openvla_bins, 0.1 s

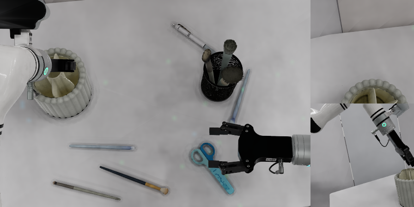R 113 82 877, -99 -2 15, 9 -87 49, 62. L -192 -77 938, 8 -8 99, 100 4 -8, 24. Camera 1029, 0 -32 -95

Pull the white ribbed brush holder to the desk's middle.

128 128 128 128 128 128 255 126 125 129 128 126 127 100
